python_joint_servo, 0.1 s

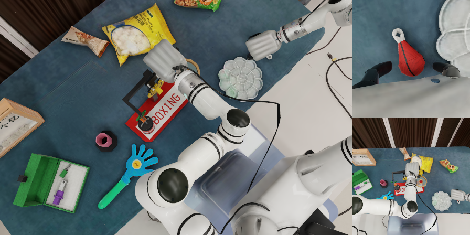R joints 39 -72 -8 -41 -144 64 6, 370 -397 31, 11 -35 -93, 24 92 -31, 68, tips -1 88 132, -12 146 148, -18 69 92, -34 75 80, -51 77 69. L joints -103 -87 -35 -88 -27 82 59, 492 -65 280, 15 -49 -86, 99 2 16, 35, tips -1 95 121, 17 127 146, 20 69 88, 37 74 78, 53 77 69. Camera 256 158 1052, 13 -14 -98, -69 -73 1
right.servo_j([0.688, -1.259, -0.132, -0.723, -2.507, 1.120, 0.113])
right.gripper.move(0.068)
right.move_thumb(-0.001, 0.088, 0.132)
right.move_index(-0.012, 0.146, 0.148)
right.move_middle(-0.018, 0.069, 0.092)
right.move_ring(-0.034, 0.075, 0.080)
right.move_little(-0.051, 0.077, 0.069)
left.servo_j([-1.801, -1.524, -0.605, -1.543, -0.469, 1.430, 1.023])
left.gripper.move(0.035)
left.move_thumb(-0.001, 0.095, 0.121)
left.move_index(0.017, 0.127, 0.146)
left.move_middle(0.020, 0.069, 0.088)
left.move_ring(0.037, 0.074, 0.078)
left.move_little(0.053, 0.077, 0.069)

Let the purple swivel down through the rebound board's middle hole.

right.servo_j([0.681, -1.287, -0.136, -0.683, -2.510, 1.138, 0.123])
right.gripper.move(0.074)
right.move_thumb(-0.001, 0.088, 0.131)
left.servo_j([-1.767, -1.469, -0.619, -1.497, -0.496, 1.367, 1.077])
left.gripper.move(0.030)
left.move_thumb(-0.001, 0.096, 0.121)
